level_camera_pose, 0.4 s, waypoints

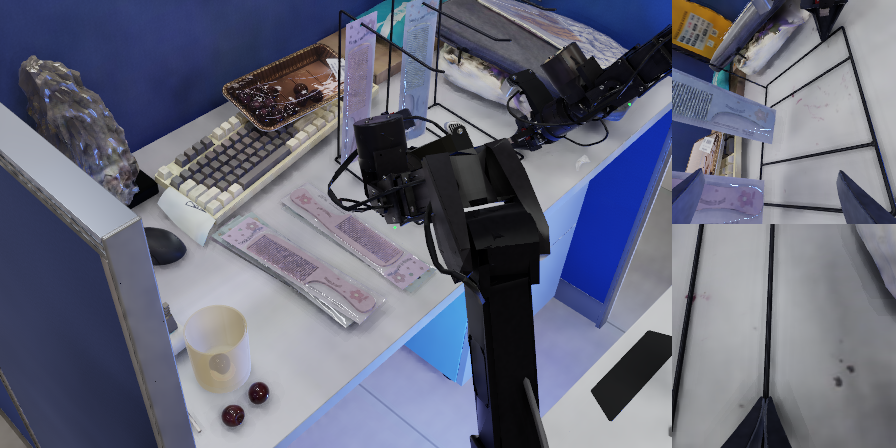R 310 831 1057, -50 78 38, 75 17 64, 4. L 127 726 897, 34 38 86, 42 76 -50, 87. Camera 843, 0 70 72, 100 0 0
R577708514450578538575517564004 L532682474534538586542576450087

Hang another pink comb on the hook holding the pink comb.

R578708514451578538575517564000 L527685465540568562501567426088
